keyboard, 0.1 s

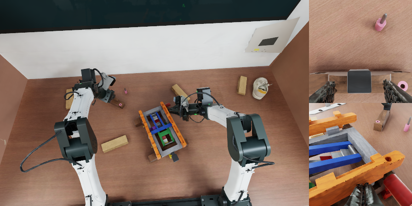R 76 761 374, -93 35 10, 11 0 99, 0. L -254 779 486, 23 86 45, 89 0 -46, 50. Camera 865, -1 88 48, 100 1 0

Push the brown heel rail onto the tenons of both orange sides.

L> f2 w1
